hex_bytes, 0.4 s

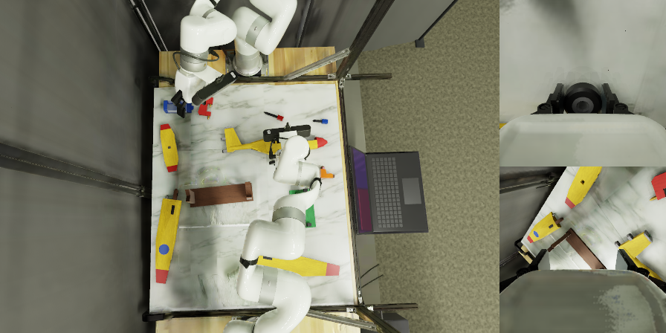R -190 1018 371, -17 85 -50, 59 49 64, 89. L 147 1259 231, 0 100 1, -99 0 -12, 44. Camera 1284, 0 98 17, 100 0 0

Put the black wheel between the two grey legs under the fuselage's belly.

8008008008008008000007CC7FE7FC800800800FFF
